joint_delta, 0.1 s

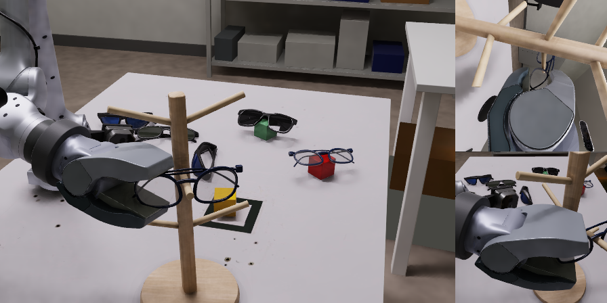R joints -70 102 -39 -42 54 -29, 325 -325 223, 94 -24 -22, 26 15 95, 48. Camera 547 -857 594, -20 86 -48, 97 23 0

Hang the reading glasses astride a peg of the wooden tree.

R500500501498500500519
